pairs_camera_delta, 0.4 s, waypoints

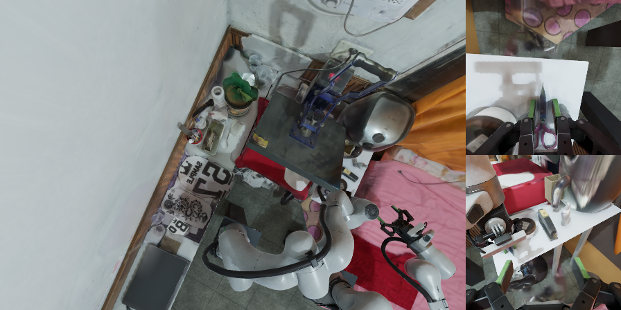R 786 291 1171, -53 -69 49, 80 -60 3, 91. L 619 268 1314, 5 6 100, -34 94 -4, 29. Camera 1319, 0 -4 -100

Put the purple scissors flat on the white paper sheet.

R: position x=+0 y=+0 z=+0 | L: position x=-15 y=+36 z=-65 rotation rx=-0.1 ry=-0.2 rz=+0.0 grip=-1
